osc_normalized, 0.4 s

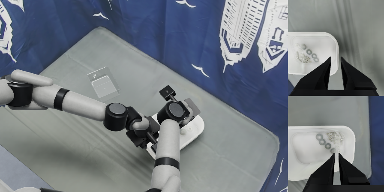R 582 -183 94, 26 14 -96, 92 -32 21, 10. L 428 -145 93, 0 -21 -98, -96 28 -6, 26. Camera 109 -367 1053, 42 31 -85, 60 -80 0

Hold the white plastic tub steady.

[0.004, 0.001, 0.005, 0.002, 0.004, 0.003, 0.77, 0.015, 0.042, -0.088, -0.005, -0.003, -0.005, 0.41]
